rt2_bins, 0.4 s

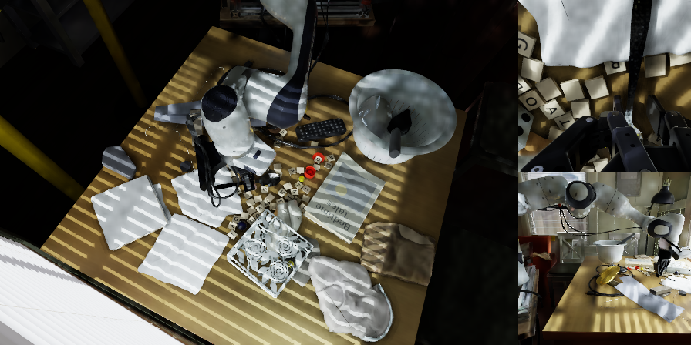R 753 -185 19, -1 14 -99, -99 -17 -1, 29. Camera 1143 -170 834, -45 1 -89, 1 100 0

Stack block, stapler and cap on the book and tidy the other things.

0 128 128 128 128 128 128 168
